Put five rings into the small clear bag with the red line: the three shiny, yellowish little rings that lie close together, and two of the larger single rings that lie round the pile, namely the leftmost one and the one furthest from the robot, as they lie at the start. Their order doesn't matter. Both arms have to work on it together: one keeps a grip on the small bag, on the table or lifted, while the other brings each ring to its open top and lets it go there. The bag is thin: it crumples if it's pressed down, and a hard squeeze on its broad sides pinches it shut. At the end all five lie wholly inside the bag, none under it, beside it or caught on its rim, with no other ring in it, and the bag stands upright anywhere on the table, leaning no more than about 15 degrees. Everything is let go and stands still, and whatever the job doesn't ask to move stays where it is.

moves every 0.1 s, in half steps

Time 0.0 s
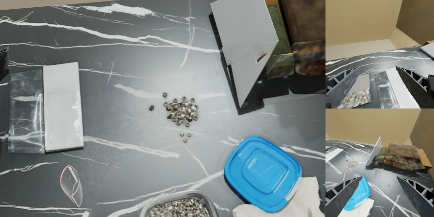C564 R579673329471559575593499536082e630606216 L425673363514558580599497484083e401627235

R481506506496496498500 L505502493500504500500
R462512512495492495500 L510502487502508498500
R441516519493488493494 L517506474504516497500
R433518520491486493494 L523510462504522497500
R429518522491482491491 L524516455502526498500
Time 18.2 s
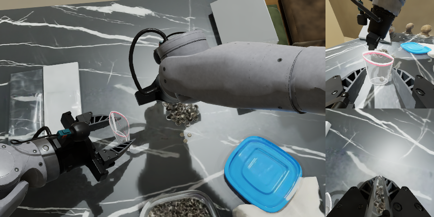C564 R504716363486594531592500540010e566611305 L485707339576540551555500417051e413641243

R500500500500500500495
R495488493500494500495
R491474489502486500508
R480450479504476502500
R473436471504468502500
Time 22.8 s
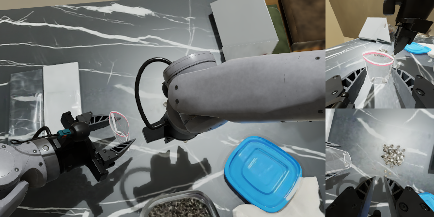C564 R510709337492598516593501537018e577603305 L485707339576540551555500417051e413641243

R516518500496516498500
R512514499496512498500
R508510501496510500500
R504506502498506500500
R504506500500506500500
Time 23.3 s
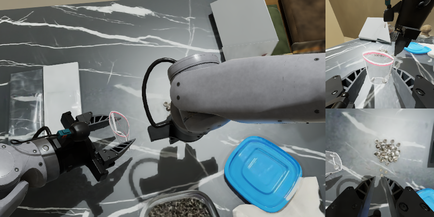C564 R513712337495599514596501528018e577605305 L485707339576540551555500417051e413641243

R504506500500508500500
R506508499498508500500
R506508501498508500500
R504506502
hold
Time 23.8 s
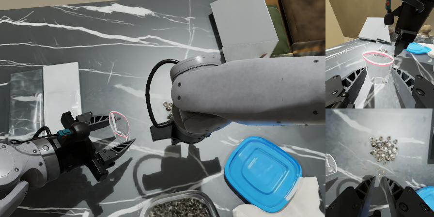C564 R514714337497599514597500523018e577606304 L485707339576540551555500417051e413641243

hold
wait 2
R498504502
R498508502
R498510500
R500510500
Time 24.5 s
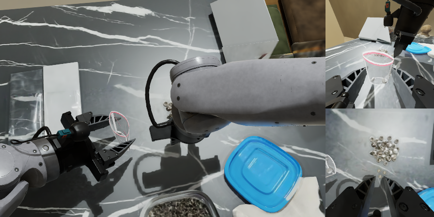C564 R514715337496599514597501523018e577607304 L485707339576540551555500417051e413641243

R500508500500500498495
R502504500500500498495
R502502500500500500495
R502502500500500500495
R502502500500500500495
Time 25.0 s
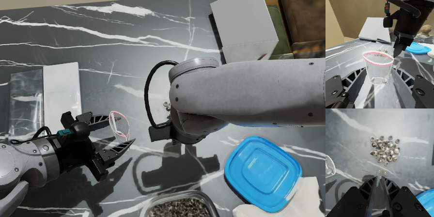C564 R513716337496599514597501523008e576607304 L485707339576540551555500417051e413641243

R504502500500500500495
R502502500500500500495
R502500500500500498495
R502500498498500498495
R500500498498500500495
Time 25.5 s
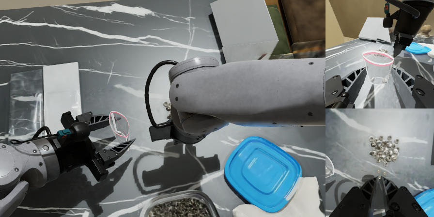C564 R514716337497599513597500523006e576607305 L485707339576540551555500417051e413641243

R500500500500500500508
R496490500502492502500
R494478499504486502500
R486458502507476505500
R477446503509470507500
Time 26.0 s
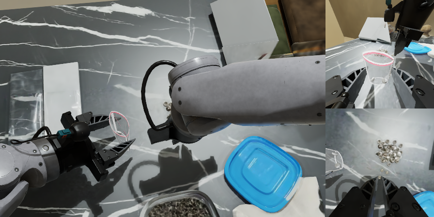C564 R511711337492598516593501536006e578604305 L485707339576540551555500417051e413641243

R469444504509466509500
R465446506509466509500
R461448503511466507500
R455450503511466507500
R449454502509466509500
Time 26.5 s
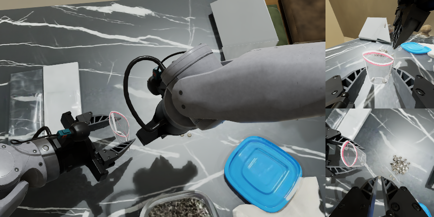C564 R502699337480596520578504563006e580597305 L485707339576540551555500417051e413641243

R447458504511466509500
R445464503511466507500
R448470500509468507500
R462478501505480505500
R469486502506484503500
